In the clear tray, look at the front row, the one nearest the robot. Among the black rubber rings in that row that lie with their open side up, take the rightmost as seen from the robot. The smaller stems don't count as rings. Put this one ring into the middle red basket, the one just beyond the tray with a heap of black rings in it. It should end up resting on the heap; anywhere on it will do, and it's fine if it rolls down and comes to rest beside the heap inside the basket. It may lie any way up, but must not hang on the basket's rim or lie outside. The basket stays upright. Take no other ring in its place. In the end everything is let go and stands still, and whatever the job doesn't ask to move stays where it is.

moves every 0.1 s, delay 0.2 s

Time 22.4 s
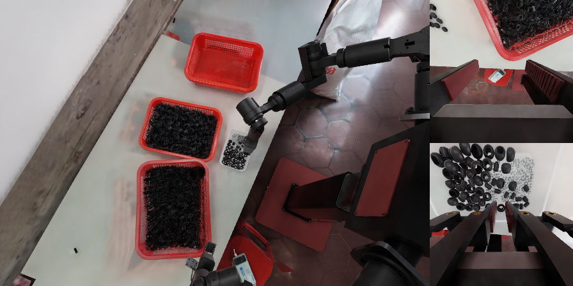C576 R537805319501600500532500595017e593728373 L490768207498600503538498592086e516741165

R496483500
R498494500
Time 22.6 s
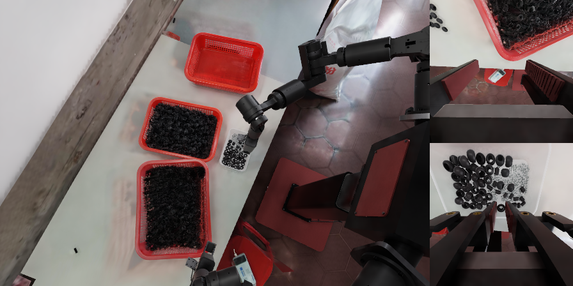C576 R536798319501600500532500595017e592725373 L490768207498600503538498592086e516741165

hold
hold
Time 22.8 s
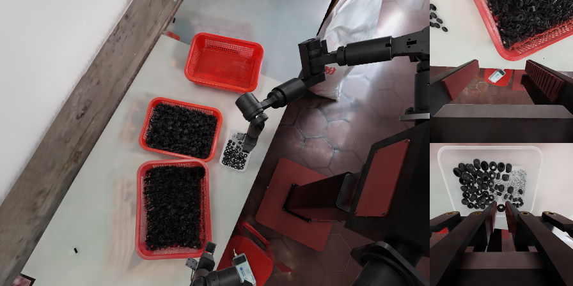C576 R535796319500600500531500595017e591724373 L490768207498600503538498592086e516741165

hold
R492486502501500504500
R484472504503500507500
R474467507503500509500
